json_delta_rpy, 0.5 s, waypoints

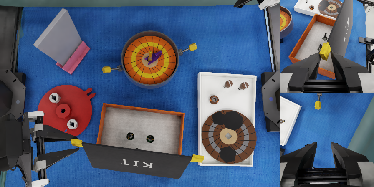R 217 -224 244, -11 27 -96, 91 41 0, 25. L -134 153 230, 12 -86 -49, -97 -21 12, 17. Camera -141 -7 792, 21 2 -98, 1 -100 -2

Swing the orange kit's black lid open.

{"right": {"position": {"x": 0.0, "y": 0.1, "z": 0.1}, "rotation": {"roll": 0.1, "pitch": 0.0, "yaw": 0.1}, "grip": 0.38}, "left": {"position": {"x": -66.4, "y": 5.9, "z": 12.9}, "rotation": {"roll": 3.2, "pitch": -15.8, "yaw": -10.6}}}
